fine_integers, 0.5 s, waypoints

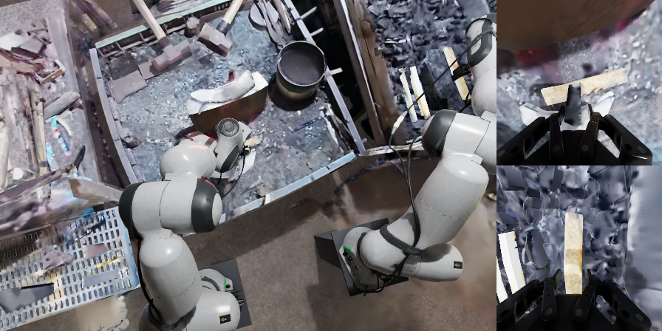R 514 -823 267, 2 -1 -100, 0 -100 1, 59. L 482 80 39, -5 0 -100, -14 -99 0, 55. Camera 198 92 1304, 18 -5 -98, -25 -97 0
51443,-82328,26735,31321,-28,276,5946,48178,7953,3938,31319,-2144,-830,5516

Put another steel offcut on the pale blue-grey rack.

51437,-82327,26720,31320,-26,279,5947,48207,8447,2963,31322,-2171,-860,5474
